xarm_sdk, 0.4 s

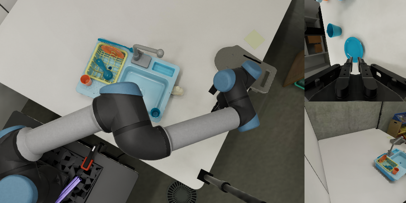R 541 -480 71, -66 12 -74, 73 -13 -67, 14. Camera 308 -313 1191, 16 8 -98, 45 -90 0
arm.set_servo_cartesian([540.7, -480.3, 70.9, -138.0, 0.1, 79.9])
arm.set_gripper_position(139)

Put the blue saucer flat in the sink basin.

arm.set_servo_cartesian([535.7, -470.0, 34.6, -138.0, 0.1, 79.8])
arm.set_gripper_position(141)
